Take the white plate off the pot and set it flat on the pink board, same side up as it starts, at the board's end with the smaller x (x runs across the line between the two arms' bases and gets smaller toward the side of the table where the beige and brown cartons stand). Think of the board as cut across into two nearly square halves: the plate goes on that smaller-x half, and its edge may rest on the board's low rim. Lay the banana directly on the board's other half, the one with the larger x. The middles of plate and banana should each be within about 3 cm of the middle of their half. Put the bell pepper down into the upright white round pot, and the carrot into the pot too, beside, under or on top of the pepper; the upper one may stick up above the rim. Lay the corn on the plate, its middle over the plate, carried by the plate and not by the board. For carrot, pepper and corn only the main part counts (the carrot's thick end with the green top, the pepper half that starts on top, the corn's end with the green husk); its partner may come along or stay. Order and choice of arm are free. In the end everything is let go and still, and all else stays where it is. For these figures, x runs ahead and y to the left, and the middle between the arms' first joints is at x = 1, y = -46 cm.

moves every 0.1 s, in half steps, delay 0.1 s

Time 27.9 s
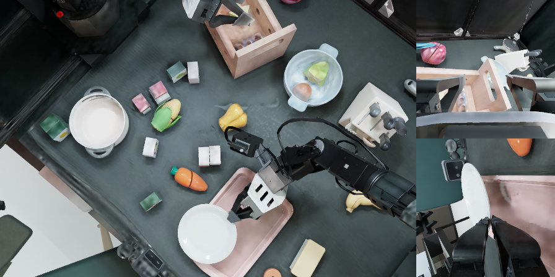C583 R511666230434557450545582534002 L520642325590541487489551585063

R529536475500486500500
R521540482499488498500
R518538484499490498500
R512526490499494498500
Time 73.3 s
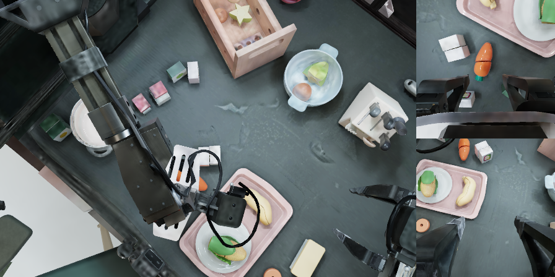C583 R553636237436570533545499589063 L487664248504599509525490596051

L495512510
L494512508503502503500
L494512508
L495512507503502503500
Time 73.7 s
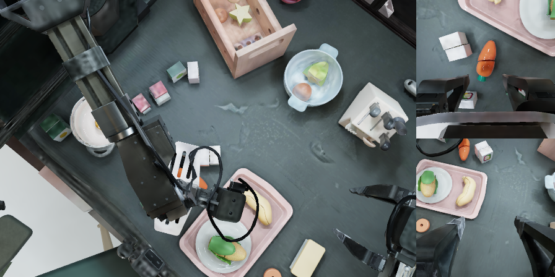C583 R553636237436570533545499589063 L486666250503599510525489596051

L497508505
L500506503
L497506503
L497506503
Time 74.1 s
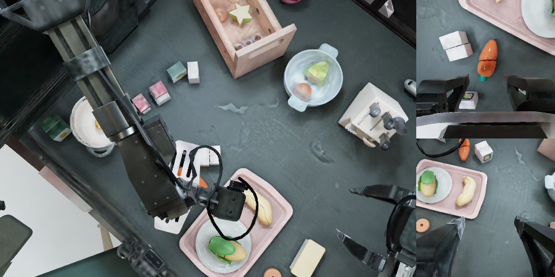C583 R553636237436570533545499589063 L486667250502599511525489596051

L497506503
L497506503
L497506503
L497506503
L497504503
L497506503
L496504501
L497506503
L497506503
L501526507
L503544510
L502540509
L501542510
L499540508
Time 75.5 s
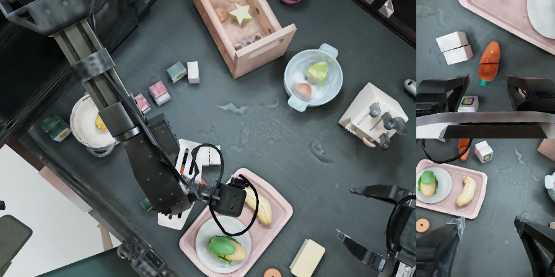C583 R553636237436570533545499589063 L487672251502599510525490596051

L498540507
L501536507
L500526506
L500524506
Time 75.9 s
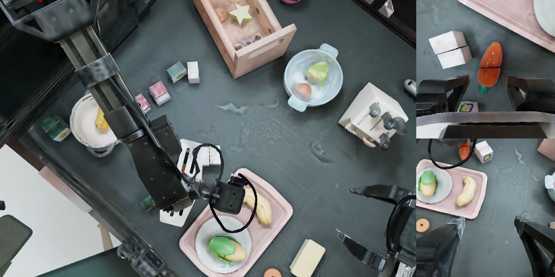C583 R553636237436570533545499589063 L487676252502599510525490596051

L500522506
L499526508
L500526506
L497524505
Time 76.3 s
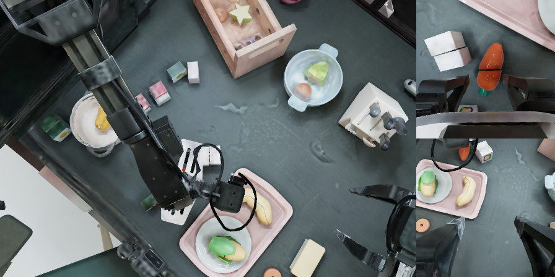C583 R553636237436570533545499589063 L487679252502599510525490596051

L498518504503500503460
L498512504503500503460
L497510505503500503463
L498510504503500503464
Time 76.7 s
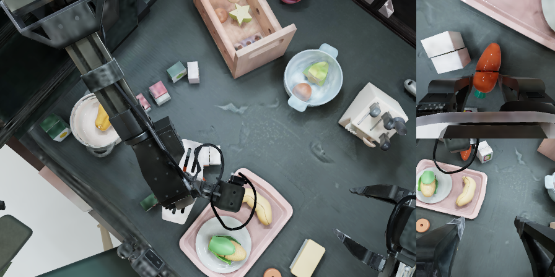C583 R553636237436570533545499589063 L487680252502599510525490596036

L498510504503500503464
L497510503503500503464
L498510504
L497508503
L498510504
L498510504
L498510504
L497512505
L498510504
L498510504
L497510503
L498510504
L498510504
L498510504
L498510504
L498510504
L497508503
L498510504
L497476503
L496442501500500500490
L478408505491494492490
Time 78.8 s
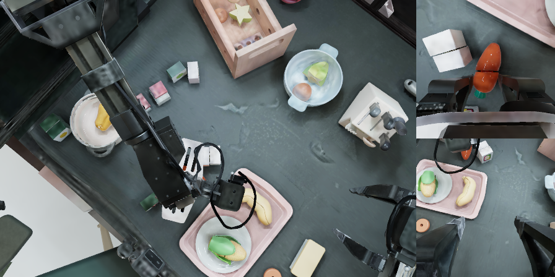C583 R553636237436570533545499589063 L487679254501599512525488596036

L464380502477490483490
L443404517477490483490
L427438523481494484490
L421460528483494486490
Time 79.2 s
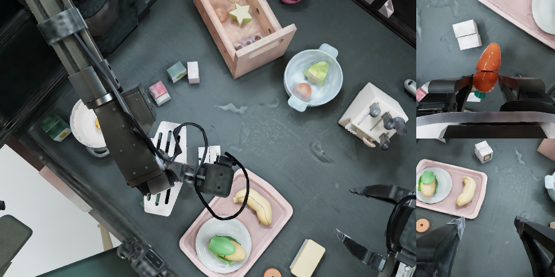C583 R553636237436570533545499589063 L480662257509600502517496598036

L446476517489498491490
L448484519489498491490
L438492529487494490490
L422492532484496487490
